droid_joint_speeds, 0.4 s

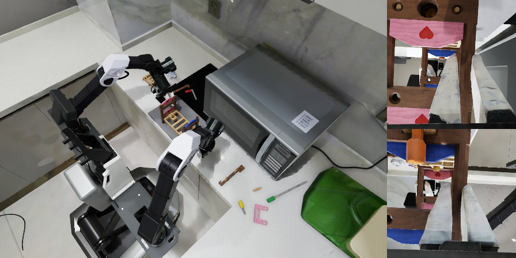R joints 15 124 -76 24 50 114, 352 -101 108, 1 79 -61, -100 1 0, 14. L joints -18 147 -124 48 -49 -117, 435 73 102, -1 -74 -67, 100 -1 -1, 15. Camera 37 -514 989, 35 39 -85, 74 -67 0

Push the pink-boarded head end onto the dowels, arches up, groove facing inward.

[0.00, 0.00, 0.00, 0.00, 0.00, 0.00, 1.00, -0.02, -0.01, 0.03, -0.04, 0.00, -0.02, 0.75]
